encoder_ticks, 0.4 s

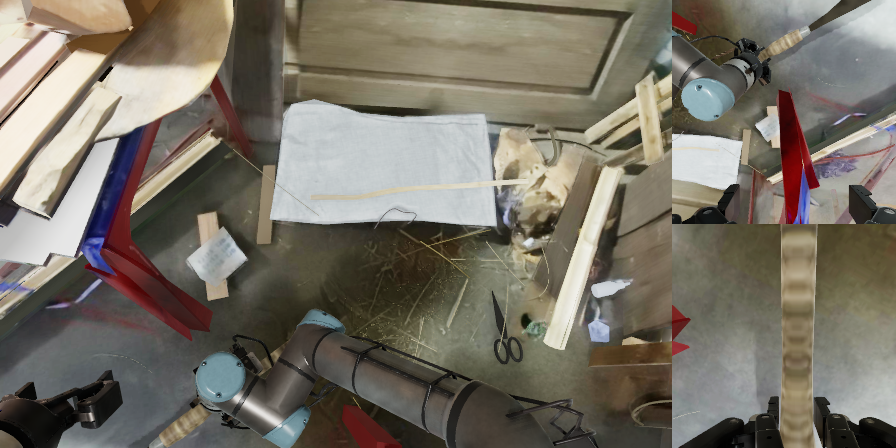R joints 140 -40 79 -139 -81 -68, 368 316 154, -2 22 -97, -88 -46 -9, 32. L joints 58 -130 111 -98 -76 -27, 363 391 641, 50 -2 -87, 2 100 -1, 88. Camera 239 86 1311, 38 -7 -92, -17 -99 0
3637,1597,2946,472,1128,1278,32,2710,574,3306,938,1185,1736,88

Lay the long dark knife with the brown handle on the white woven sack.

3599,1603,2934,487,1129,1228,0,2710,574,3306,938,1185,1736,88
